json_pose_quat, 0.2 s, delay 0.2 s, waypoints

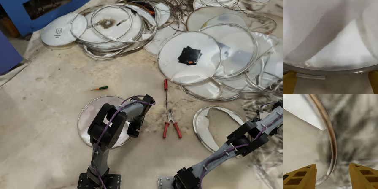R 261 -609 70, 0 1 -100, -25 -97 -1, 42. L 295 37 15, 3 14 -99, 98 -21 0, 93. Camera -116 -5 945, 56 1 -83, 3 -100 1
{"right": {"position": [0.261, -0.609, 0.070], "rotation": [0.005, -0.992, 0.127, 0.003], "gripper": 0.042}, "left": {"position": [0.295, 0.037, 0.015], "rotation": [0.046, -0.777, -0.626, -0.055], "gripper": 0.093}}

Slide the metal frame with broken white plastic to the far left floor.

{"right": {"position": [0.262, -0.609, 0.071], "rotation": [0.006, -0.992, 0.127, 0.001]}, "left": {"position": [0.311, 0.084, 0.015], "rotation": [0.076, -0.740, -0.667, -0.044]}}
